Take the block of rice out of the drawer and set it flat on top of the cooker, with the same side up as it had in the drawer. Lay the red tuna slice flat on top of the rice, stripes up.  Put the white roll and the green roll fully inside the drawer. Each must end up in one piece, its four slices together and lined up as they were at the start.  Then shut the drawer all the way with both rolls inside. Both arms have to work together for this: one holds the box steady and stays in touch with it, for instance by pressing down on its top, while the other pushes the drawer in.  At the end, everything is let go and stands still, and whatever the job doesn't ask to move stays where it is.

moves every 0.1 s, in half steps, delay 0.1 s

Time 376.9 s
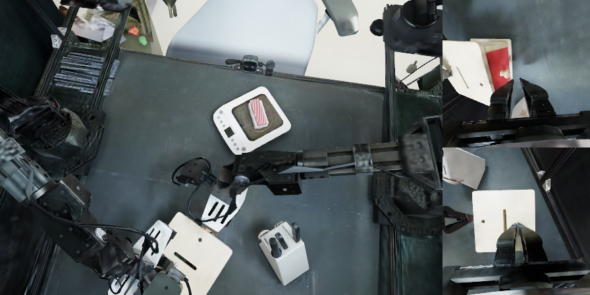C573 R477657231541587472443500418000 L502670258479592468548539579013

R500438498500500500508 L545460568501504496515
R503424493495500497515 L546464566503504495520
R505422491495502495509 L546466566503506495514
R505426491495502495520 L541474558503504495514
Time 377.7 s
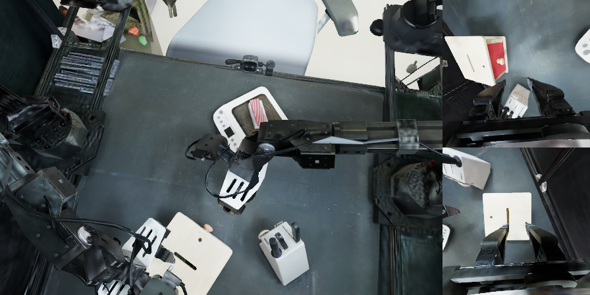C573 R475645232539589475444501417039 L510656267479592467548539579049

R505452493495502495500 L515512534501506496500
R505454493495502495507 L515514532501504496500
R503454493495502495507 L515514534501504496500
R505456491495502495500 L513512530501504496500
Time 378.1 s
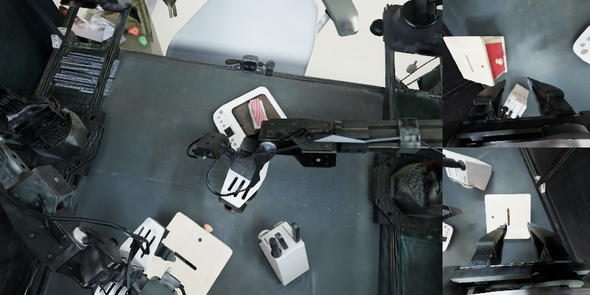C573 R476642232539589475444502417047 L511656268479592468549538578049

R503464493495502495500 L507506519
R505466493493502495500 L505502505
R503470495495502495500
R503472495495502495500
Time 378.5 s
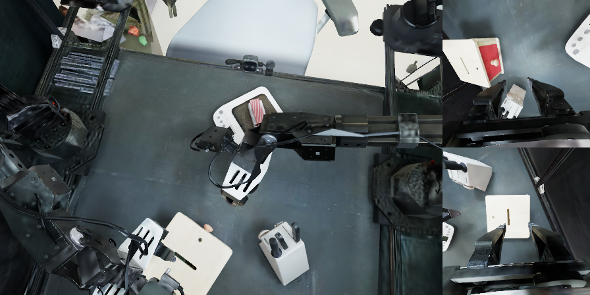C573 R475640232539589475444501417050 L512657271480593469551537578049

R505470493495502495500
R503476495
R502488498
R500494498
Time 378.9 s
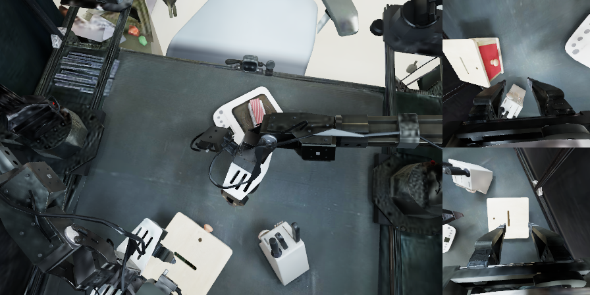C573 R476637231541587473444501417050 L512657271480593469550537578049

R500498500
hold
hold
hold
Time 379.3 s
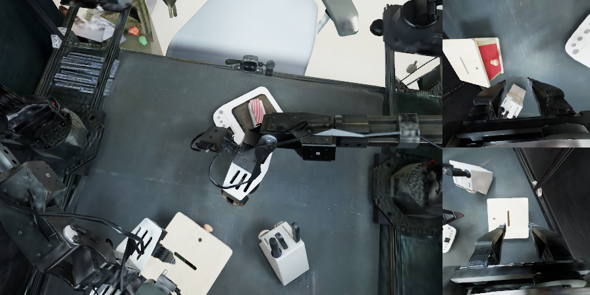C573 R476637231541587473443501418050 L512657271480593469550537578049

hold
hold
hold
hold
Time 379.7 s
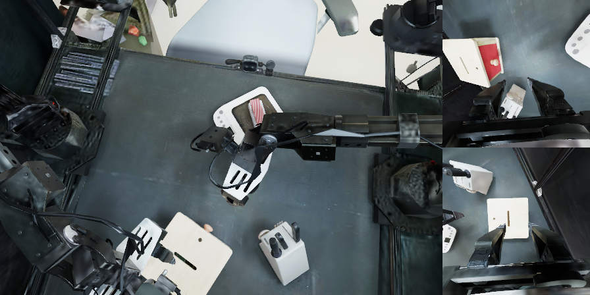C573 R476637231541587473443501418050 L512657271480593469550537578049

hold
hold
hold
hold
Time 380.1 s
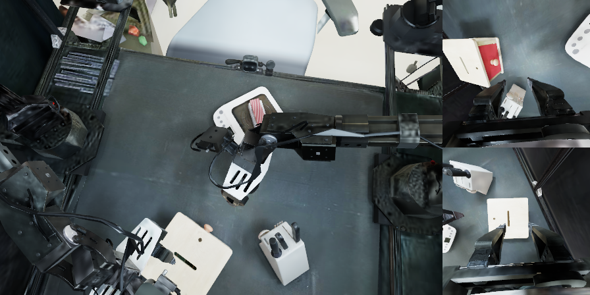C573 R476637231541587473443501418050 L512657271480593469550537578049

done
